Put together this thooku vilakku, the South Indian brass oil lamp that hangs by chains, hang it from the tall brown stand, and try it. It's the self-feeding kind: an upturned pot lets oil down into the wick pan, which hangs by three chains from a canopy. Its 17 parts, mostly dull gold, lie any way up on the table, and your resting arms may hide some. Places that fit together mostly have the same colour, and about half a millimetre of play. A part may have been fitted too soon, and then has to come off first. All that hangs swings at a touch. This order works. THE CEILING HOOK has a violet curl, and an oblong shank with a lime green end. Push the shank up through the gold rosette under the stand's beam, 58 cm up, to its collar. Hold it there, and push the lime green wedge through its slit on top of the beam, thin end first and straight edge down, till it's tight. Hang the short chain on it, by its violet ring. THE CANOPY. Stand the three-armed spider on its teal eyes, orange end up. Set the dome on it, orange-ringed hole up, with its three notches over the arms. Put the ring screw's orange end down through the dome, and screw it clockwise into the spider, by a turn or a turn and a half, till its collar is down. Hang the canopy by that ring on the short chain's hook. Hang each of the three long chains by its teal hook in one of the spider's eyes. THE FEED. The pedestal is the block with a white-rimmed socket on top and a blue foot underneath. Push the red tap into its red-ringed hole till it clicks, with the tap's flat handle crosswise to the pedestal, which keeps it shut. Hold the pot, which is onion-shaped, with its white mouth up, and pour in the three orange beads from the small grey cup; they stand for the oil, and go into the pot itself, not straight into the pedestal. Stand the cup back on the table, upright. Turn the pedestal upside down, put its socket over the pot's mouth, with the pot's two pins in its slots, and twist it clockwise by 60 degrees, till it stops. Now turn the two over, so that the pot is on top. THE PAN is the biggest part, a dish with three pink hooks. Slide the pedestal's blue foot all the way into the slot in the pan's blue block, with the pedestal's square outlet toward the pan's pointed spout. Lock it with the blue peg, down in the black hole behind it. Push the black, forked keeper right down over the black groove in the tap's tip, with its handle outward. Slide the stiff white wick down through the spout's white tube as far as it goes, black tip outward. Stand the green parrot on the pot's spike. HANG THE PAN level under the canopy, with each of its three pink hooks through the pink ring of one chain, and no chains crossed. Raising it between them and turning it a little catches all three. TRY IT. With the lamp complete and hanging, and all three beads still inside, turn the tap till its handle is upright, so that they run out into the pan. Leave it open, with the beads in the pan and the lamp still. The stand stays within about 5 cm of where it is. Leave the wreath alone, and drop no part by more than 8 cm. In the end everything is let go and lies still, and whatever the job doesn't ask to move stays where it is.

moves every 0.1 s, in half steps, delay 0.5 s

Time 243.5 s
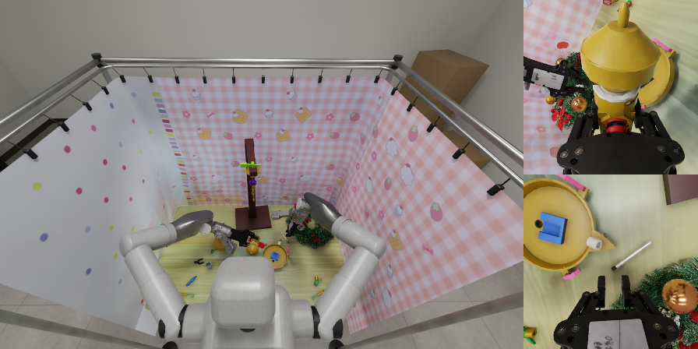C547 R544773389474596495509508599019e603682330 L503756367589543486457574449036e398684329

L535524480464494506490e515542517
L539524480462492500490
L537528480460496500490
L531530481464498500490
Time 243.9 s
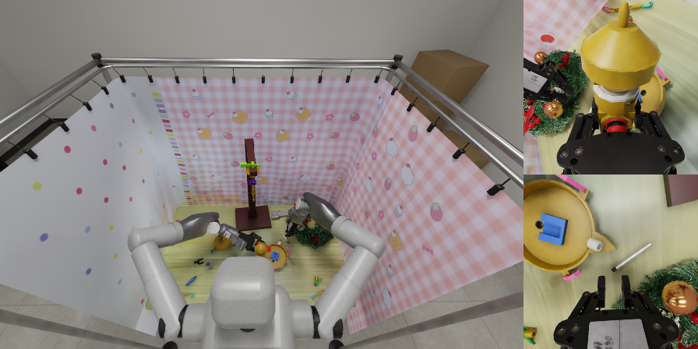C547 R543773389474596495509508599019e602682330 L511759363588543481458555428036e402686333

L527528487470498499490
L521524487476500497490
L512514491486502499490
L510510492488500499490
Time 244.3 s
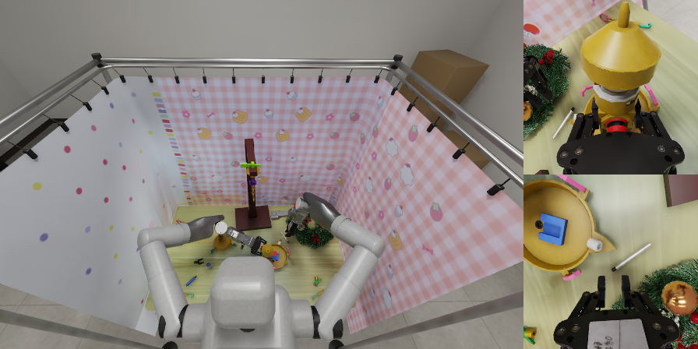C547 R543773389474596495509508599019e602681330 L518763359588540474461531413036e407692337

L512508495488500497490e508526502
L510512490488500497490
L512508495488500497490
L510508492488500499490
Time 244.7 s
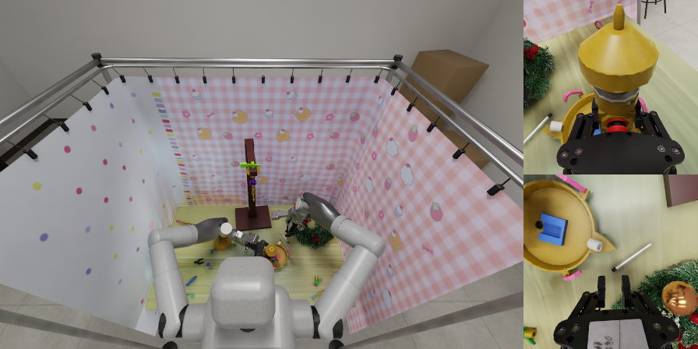C547 R543773389474596495509508599019e602681330 L522768357589534468462514409036e412699340

L510508492488500499490
L508508492490502498490
L506504496
L504500496
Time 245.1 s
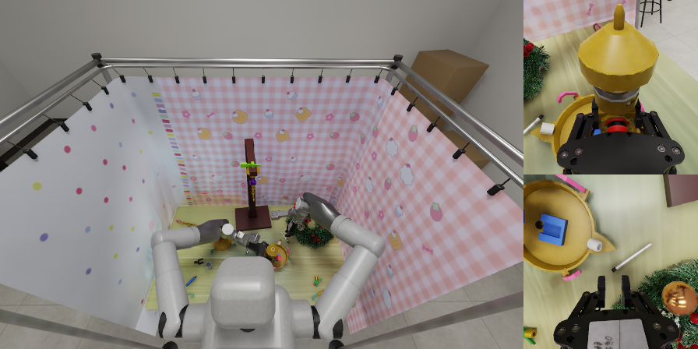C547 R543773389474596495509508599019e602681330 L524770356589530466463507407036e413703340

L504498496
L504498496
L504498496
L504498498
